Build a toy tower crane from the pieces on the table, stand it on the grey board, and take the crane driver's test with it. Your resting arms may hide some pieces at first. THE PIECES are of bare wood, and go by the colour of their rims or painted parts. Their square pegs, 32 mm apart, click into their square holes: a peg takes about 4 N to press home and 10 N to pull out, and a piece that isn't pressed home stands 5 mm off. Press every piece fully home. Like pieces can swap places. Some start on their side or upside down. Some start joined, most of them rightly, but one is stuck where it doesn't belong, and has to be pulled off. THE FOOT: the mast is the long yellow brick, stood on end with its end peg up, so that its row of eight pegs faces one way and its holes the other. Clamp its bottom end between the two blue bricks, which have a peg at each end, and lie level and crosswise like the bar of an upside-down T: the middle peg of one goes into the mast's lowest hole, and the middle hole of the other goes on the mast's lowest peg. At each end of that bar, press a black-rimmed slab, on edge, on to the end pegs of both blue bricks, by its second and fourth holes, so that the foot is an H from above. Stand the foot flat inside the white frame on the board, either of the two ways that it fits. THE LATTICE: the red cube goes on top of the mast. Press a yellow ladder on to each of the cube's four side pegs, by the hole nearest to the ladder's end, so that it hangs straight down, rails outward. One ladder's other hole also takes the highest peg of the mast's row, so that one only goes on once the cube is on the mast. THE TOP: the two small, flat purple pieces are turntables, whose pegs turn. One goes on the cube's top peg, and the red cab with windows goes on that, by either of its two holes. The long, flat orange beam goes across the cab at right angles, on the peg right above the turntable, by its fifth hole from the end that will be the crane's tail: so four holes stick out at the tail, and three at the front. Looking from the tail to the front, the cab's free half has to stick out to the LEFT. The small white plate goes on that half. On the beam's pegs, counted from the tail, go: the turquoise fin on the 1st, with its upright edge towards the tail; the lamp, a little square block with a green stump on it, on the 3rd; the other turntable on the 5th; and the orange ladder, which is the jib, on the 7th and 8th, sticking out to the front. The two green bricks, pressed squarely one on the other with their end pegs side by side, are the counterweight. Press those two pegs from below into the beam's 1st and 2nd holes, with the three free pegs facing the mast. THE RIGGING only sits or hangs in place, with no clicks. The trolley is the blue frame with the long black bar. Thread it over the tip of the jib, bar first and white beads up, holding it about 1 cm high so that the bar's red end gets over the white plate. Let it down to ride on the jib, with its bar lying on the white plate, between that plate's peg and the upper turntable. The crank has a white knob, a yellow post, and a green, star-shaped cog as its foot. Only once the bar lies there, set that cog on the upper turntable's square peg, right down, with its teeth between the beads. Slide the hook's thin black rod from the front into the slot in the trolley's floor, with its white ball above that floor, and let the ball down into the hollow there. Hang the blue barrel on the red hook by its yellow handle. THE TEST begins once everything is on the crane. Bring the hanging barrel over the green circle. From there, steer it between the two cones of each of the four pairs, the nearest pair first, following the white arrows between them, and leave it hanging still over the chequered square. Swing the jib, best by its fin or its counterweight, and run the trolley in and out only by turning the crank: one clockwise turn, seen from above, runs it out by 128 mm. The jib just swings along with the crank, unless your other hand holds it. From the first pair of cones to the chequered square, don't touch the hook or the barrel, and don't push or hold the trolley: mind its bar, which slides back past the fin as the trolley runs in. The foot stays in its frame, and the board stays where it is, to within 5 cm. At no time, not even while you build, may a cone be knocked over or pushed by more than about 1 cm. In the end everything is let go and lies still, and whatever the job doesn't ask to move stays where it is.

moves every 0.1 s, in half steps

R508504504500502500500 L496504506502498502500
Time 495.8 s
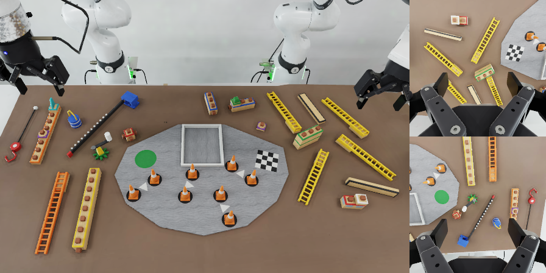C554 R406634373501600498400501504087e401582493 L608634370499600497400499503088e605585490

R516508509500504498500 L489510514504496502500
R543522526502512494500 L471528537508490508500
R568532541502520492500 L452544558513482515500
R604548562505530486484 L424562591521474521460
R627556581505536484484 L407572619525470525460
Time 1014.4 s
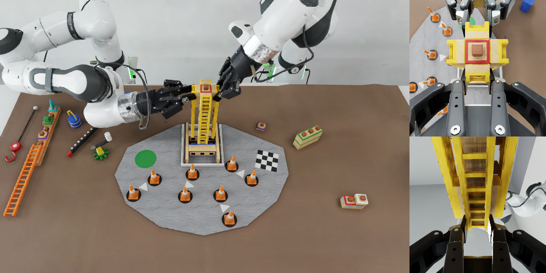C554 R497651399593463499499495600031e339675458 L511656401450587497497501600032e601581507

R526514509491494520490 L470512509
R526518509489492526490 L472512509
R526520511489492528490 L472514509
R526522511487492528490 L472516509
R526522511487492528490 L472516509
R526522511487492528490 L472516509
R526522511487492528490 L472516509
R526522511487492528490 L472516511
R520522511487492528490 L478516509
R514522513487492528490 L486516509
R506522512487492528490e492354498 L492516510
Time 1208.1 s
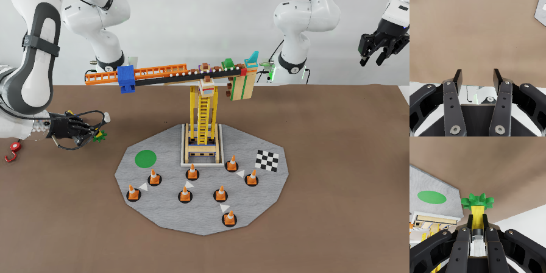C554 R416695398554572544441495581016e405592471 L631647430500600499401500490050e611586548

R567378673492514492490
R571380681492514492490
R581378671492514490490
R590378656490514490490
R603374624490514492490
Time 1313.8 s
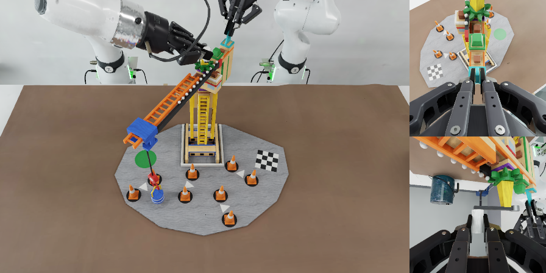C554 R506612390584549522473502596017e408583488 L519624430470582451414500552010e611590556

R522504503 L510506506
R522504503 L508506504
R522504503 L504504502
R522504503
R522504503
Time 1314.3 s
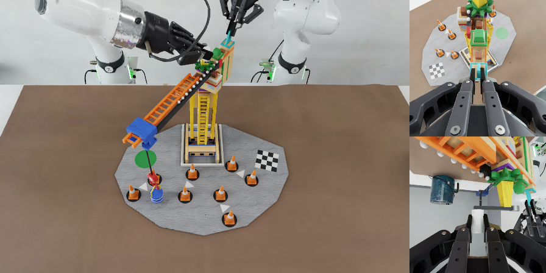C554 R506612390584549522473502596017e408583488 L521625431471582450414501551010e611591558

R522504503
R522504503
R518502503
R514502501 L500500500
R518502503
R522502503
R528502507
R534502509
R544502514
R547502518506500502490
R551502526506500502490
R551502534508500502490
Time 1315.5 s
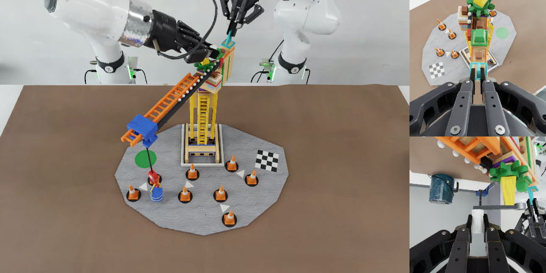C554 R510612392584550522473503596017e408583489 L521625431472582450414501551010e611591558

R544502542508500502490
R538502550508502502490
R526502555506502502490
R518502561506504500490
R506502562506504500490
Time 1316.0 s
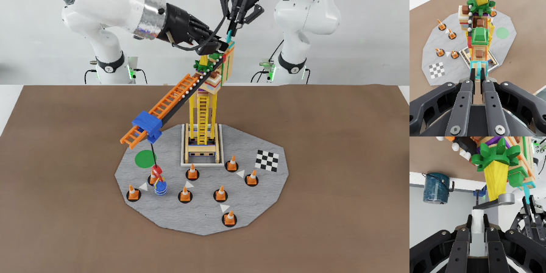C554 R515612400583550524471502596017e408582493 L521625431472582450414501551010e611591558

R496502560506504500490
R486502555508504500490
R478500547508506498490
R470500539506506498490
R465500533506506498490
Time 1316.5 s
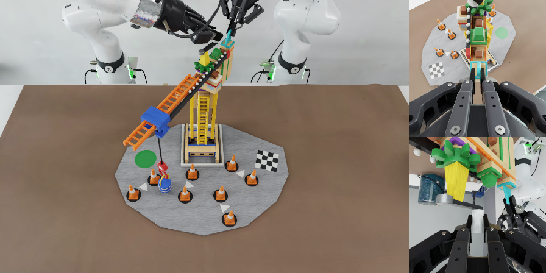C554 R511612410583551524471501596017e404581503 L521625431471582450414501551010e611591558

R457498524506504498490
R453498518506504496490
R452498510506502496490
R450500502506500496490
R452500492506500498490
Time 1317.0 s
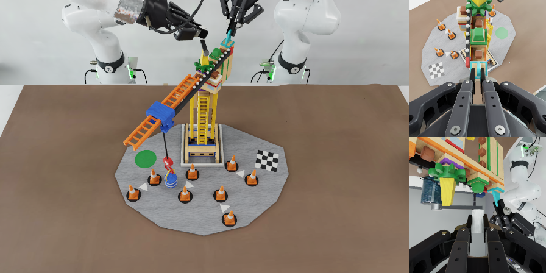C554 R502612412583551522473502596017e401580508 L521625431471582450414501551010e611591558

R456498486506500498490
R465500481506498498490
R471500477506498500490
R479498473506498500490
R485498467506498500490
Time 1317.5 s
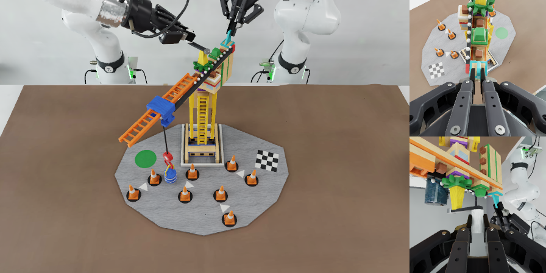C554 R495613408584550521475502597017e400580508 L521625431471582450414501551010e611591558

R491498466506496500490
R497496462506496500490
R501496462506496500490
R503496464504496500490
R505496468504496502490
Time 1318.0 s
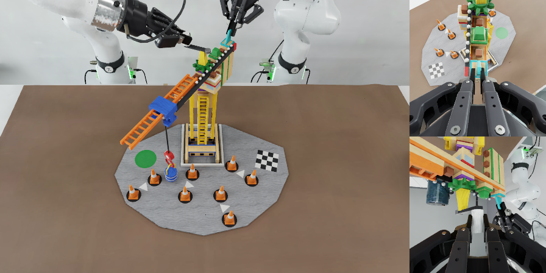C554 R493613405584549522475501597017e401580506 L521625431471582450414501551010e611591558

R505496470
R505496474
R507496476
R507496478
R507496480
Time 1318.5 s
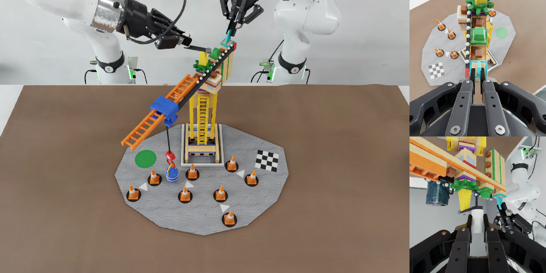C554 R493613404584550522474501596017e401580504 L520625431471582450414501551010e611591558

R507496480
R505496484
R504496488
R504496492
R504496494
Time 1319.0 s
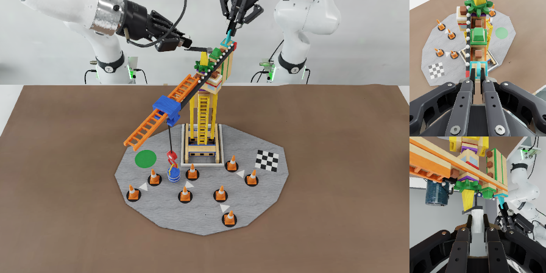C554 R493613402584550523473500596017e402581502 L520625431471582450414501551010e611591558

R504496494
R504496494
R504496494
R504496490 L498500500
R504494488
R505494484 L496500502500498500500
R507494482 L494500502500496500500
R507494482 L490500504500492500500
R507494482 L488502506500488500500
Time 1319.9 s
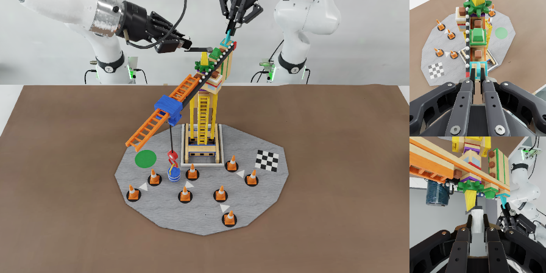C554 R493613401584550523473500596017e402581500 L520625431471582450414501551010e611591558

R507494484 L486502505500484500500
R507494484 L486502503498480500500
R507494484 L486500501498478498500
R507494484 L486500499498476498500
R507494484 L484500499498474498500
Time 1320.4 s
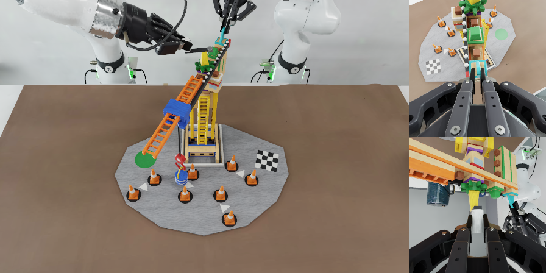C554 R493613399584550523473500596017e403581499 L516625434475582448410500543010e608591559

R509494484 L484500499498472498500
R509494484 L482500499498470498500
R509494484 L480500497498470498500
R509494484 L478500497498468498500
R509494484 L476500495498468500500
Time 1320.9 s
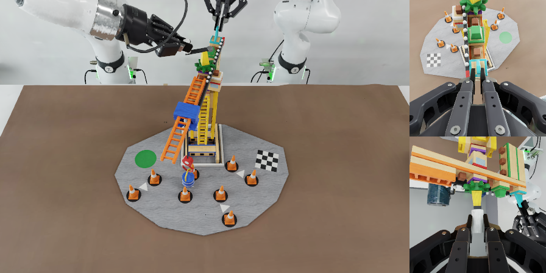C554 R494613398584550523473500596017e403581497 L511625436484582445404500529010e601592560

R511494484 L476500495498470500500
R511494484 L476500493498470500500
R511494484 L476500493500470498500
R513494484 L476500491500470498500
R513494484 L476500491498472498500
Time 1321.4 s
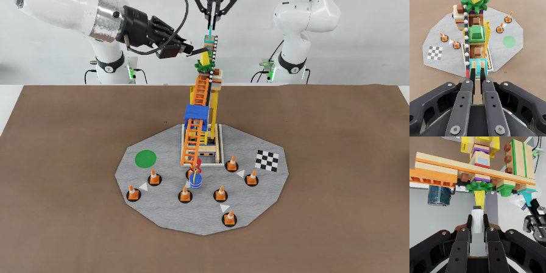C554 R494613396583550523473501596017e404581496 L507625437493582443401501513010e594592559

R513494484 L476500489498474500500
R513494486 L478502489498476500500
R513494486 L482502489498476500500
R512494488 L484502489498480498500
R512494488 L486502489498482498500
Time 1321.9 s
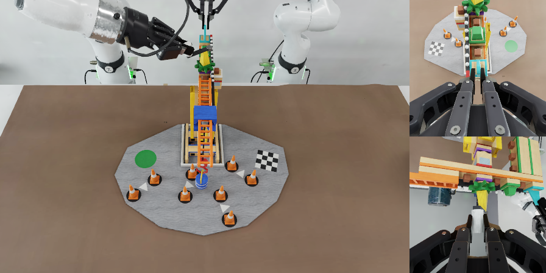C554 R495613395583550524473500596017e404582494 L503625436499582442400500502010e588592558

R512494490 L488502490500484500500
R514494491 L490504490500486500500
R514494491 L494504490500488500500
R512494492 L496506492498490498500
R512494492 L498506492498492498500
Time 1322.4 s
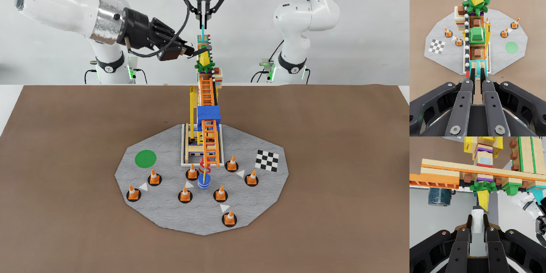C554 R495613395583550524473500596017e404582494 L501624436502582443400500498010e586592556

R512494492 L498506492498492498500
R512494492 L500506492498492498500
R512494492 L500506492498494498500
R512494494 L498506492
R512494494 L500504496
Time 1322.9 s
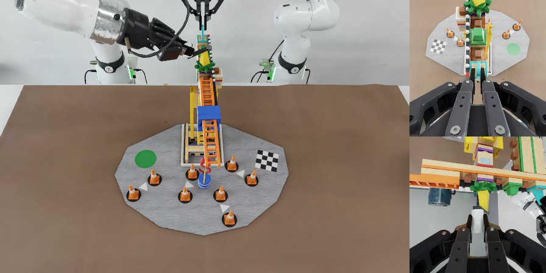C554 R495613395583550524473500596017e404582494 L501625435504582442400501495010e585592556

R512494494
R512494494
R512492494
R512492494
R508496500
R504500508
R502500512
R499500516
R497500522
R495500530 L502500500
R493500538
R492500548
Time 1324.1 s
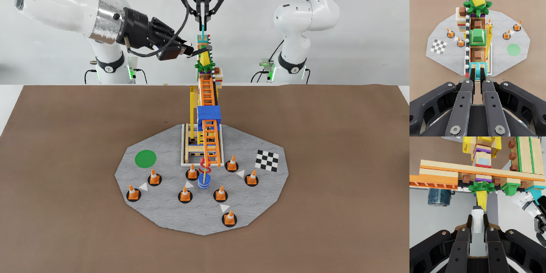C554 R494613396583550524473500596017e404582495 L501625435504582442400501494010e585592556

R496500556
R500500562
R507500568
R517500571
R531500569
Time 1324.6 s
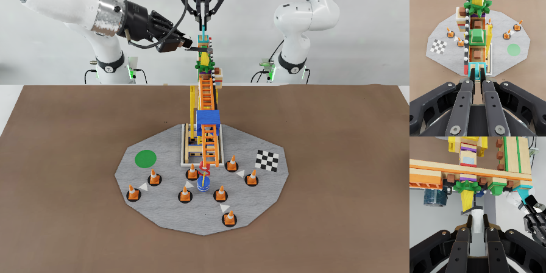C554 R494613403583550525471499596017e402581501 L501625435504582442400501494010e585592556

R542500564
R550500554
R556500546
R561500534504506498490
R565502525504506498490
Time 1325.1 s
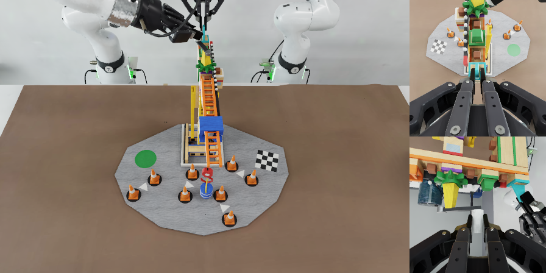C554 R500613411582551525470501595017e402580506 L501625435504582442400501494010e585592556

R568502511504508496490
R568502501504508496490
R567502487506508496490
R567502475508506496490
R563502462508506496490
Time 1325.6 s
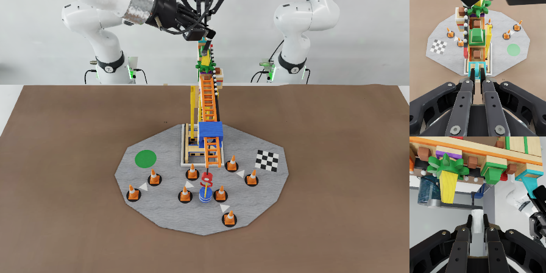C554 R508612411582552524471502596017e403580505 L501625435504582442400501494010e585592556

R562502450508506496490
R552502442506506496490
R544504440506506496490
R532504439504506496490
R526504443504506496490
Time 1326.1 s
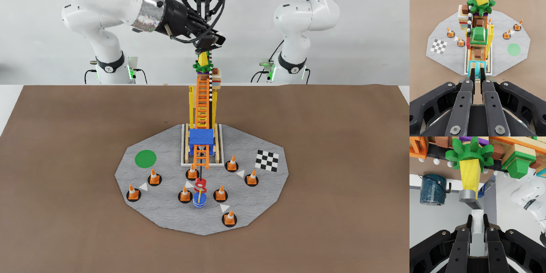C554 R514612404582551525471501596017e407581497 L501625435504582442400501494010e585592556

R518506449504504496490
R512506454504504498490
R506506460504504498490
R501504466504504498490
R501504476504504498490
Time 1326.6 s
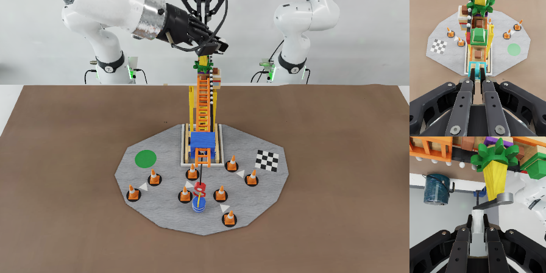C554 R515612398583551524472501596017e408583492 L501625435504582442400501494010e585592556

R501504482
R500504488
R502504490
R502504492
R502504492
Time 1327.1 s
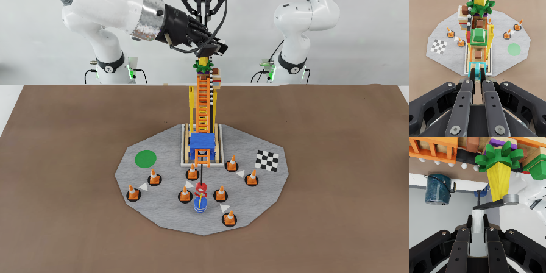C554 R514612397583550523472501596017e409583491 L502625435504582442400501495010e585592556

R502504494
R502504494
R502504494
R502504494
R502502494
R502502496
R502500496
R502498498502500500490
R502498498502500500514
R502500498502500500505
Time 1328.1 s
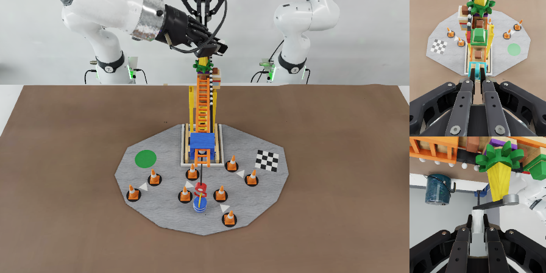C554 R514613397583551523472501596021e409583491 L502625435504582442400501495010e585592556

R502498498502500500529 L500500500500500502524
R504492498502500498520 L500500500500500502524
R506482500502500496522 L500500500500500500524
R504478502500500496514 L500502502500500500511
R504478502
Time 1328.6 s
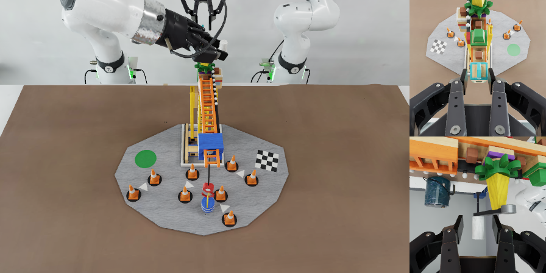C554 R514614397582552524472500596046e409583490 L502625435504582442400501495034e585592556

R504480502
R504486502
R504490502
R504494502
hold
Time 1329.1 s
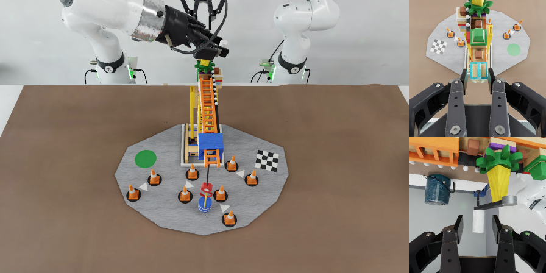C554 R515612397583551524472501596046e409583490 L502625435504582442400501495034e585592556

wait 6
R496500500 L500496502
R492498500 L500492506
R476488495 L499476516
R462478491 L499458528
R440464488494500502500 L505434538502494508500
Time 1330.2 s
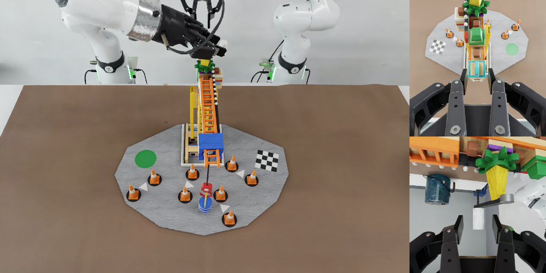C554 R512611396583550524472500596046e408583491 L501623437503581442400500496034e586592556

R426454489488498502500 L512418547503490514500
R424458505468492507494 L527416535509476532516
R425466519449486512494 L535424523516466549516
R440484542427476519494 L550442498523454567516
R454494560415470525500 L559456478529446577500
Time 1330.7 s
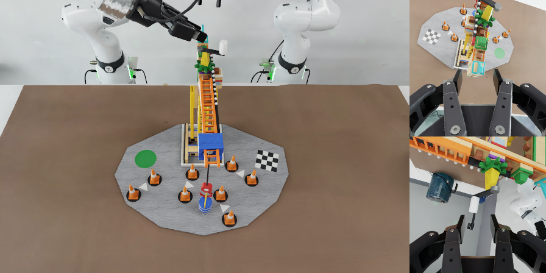C554 R500603397579558518464521591040e405582497 L506608438491583446405475479050e589593559

R463506573407464530500 L563470464537440583500
R473514579403460534500 L564478458541436586500
R475518581403456536500 L560480456545436586500
R471518577402452538500 L556480454549436584500
R467520575406450542500 L554478454553436582500
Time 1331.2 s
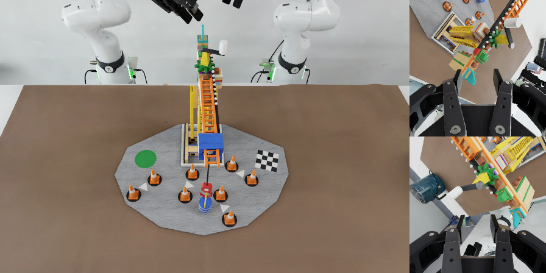C554 R496602410563578498435554554040e401580516 L520603429464584459446445436050e593591557

R465518571408448547500 L554476450557438580500
R465516571412446551500 L552474446565440577500
R467514569414444555500 L550474444571444577500
R467512569418444557500 L546474442575450573500
R467510567422442561500 L542474440577454569500
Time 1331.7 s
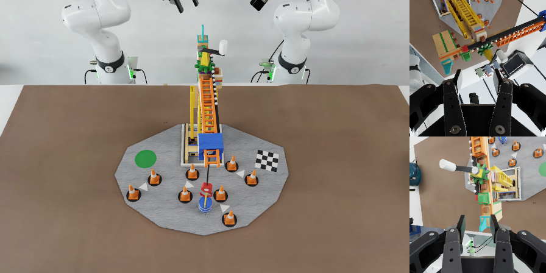C554 R492603424541587473409542499040e396584533 L533598419438573470502463407050e596588552

R471512565430448561500 L522480439570464559500
R478512563438456560500 L504482436562470550500
R496514558452476550500 L474492435547482536500
R512518554462492541500 L454500434535490525500
R528522547475514529500 L436510436521496515500
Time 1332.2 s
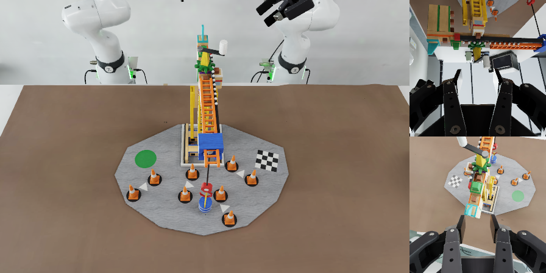C554 R494605438521586454404509473040e394588544 L535600409426563478523494403050e598584541

R537526539483532519500 L424516435514498511500
R533530523487536514500 L422518445510500508500
R534528509490536510500 L426518457508500508500
R524528489492526508500 L443508468508500508500
R517528475492518506500 L457500476508500508500
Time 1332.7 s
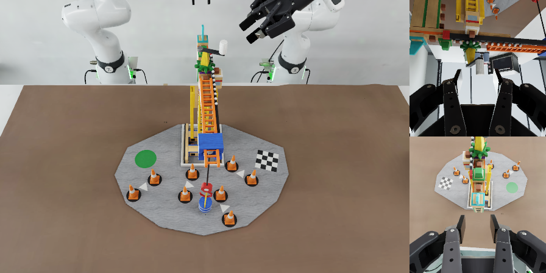C554 R500613445507585448400503492040e401589547 L525606402426564479524496403050e597582533

R509520470494510506500 L469492483506500508500
R507514470494504504500 L475488485506500508500
R507506474494502504500 L478486487506500508500
R507502478492500504500 L478486487506500508500
R507498480492500504500 L478486487506500508500
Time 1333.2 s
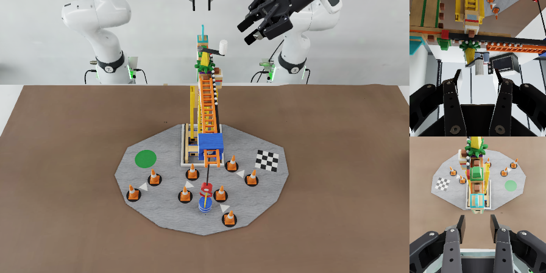C554 R500616443504586449400503496040e403588546 L524606402426564480524497403050e597582532

R507496482492498504500 L478488487506500508500
R507496482492498504500 L480490489506500506500
R507496482492498504500 L486494491504500504500
R507498486494498504500 L492496494
R506500490
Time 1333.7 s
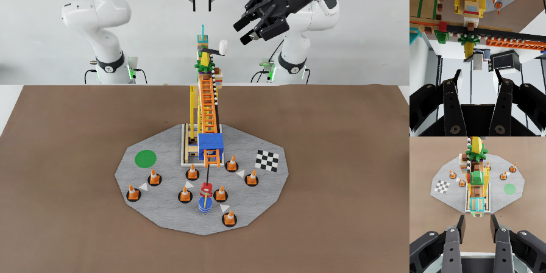C554 R501616441504585447400501495040e403588545 L522604400424562481524500403050e597581529

R504500494
L502500504
L502500506
L502500504
L502500504
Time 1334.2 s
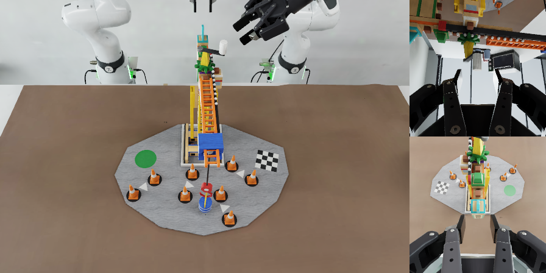C554 R501616441503584446400501495040e403588545 L521604400423561481524500403050e597581529

L504500504
L504500504
L504500504
L504500504
L504500504
L504500504
L504500504
L504502504
L504502504
L504504504
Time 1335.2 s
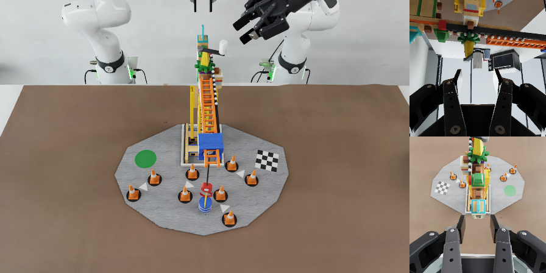C554 R501615441504584446400501495040e403588545 L521604400423561481524499403050e597581529

L504504502
L504504502
L502504502
hold
hold
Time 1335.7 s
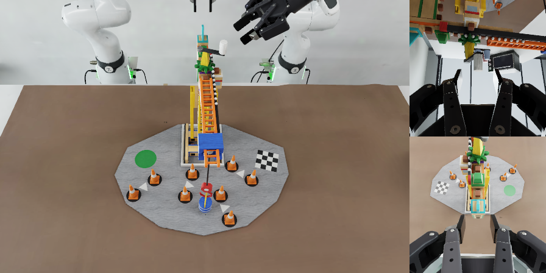C554 R501616441503584446400501495040e404588545 L522604400424562481524500403050e597581530

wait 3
R500506498 L496502498
R500510496 L492506496
R500522488 L480516493
R501534480 L468524491
R501540474 L460528486
R503542472 L457528484
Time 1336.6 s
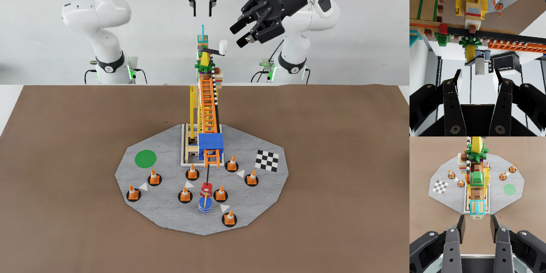C554 R501619439502585447400500495040e404588544 L519607401424562481524500403050e596581530

R503540472 L459526482
R503538474 L459524478
R501532478 L463520477
R501530480 L465518477
R501522486 L469514479
